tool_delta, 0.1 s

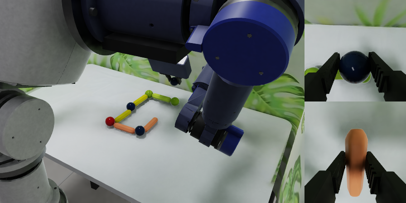R 228 556 856, 0 100 -1, 67 -1 -74, 21. L 86 528 1040, 24 86 44, 87 1 -49, 35. Camera 622, 0 52 86, 100 0 0

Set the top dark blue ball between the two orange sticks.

R500500500500500500489 L474513503496500507489
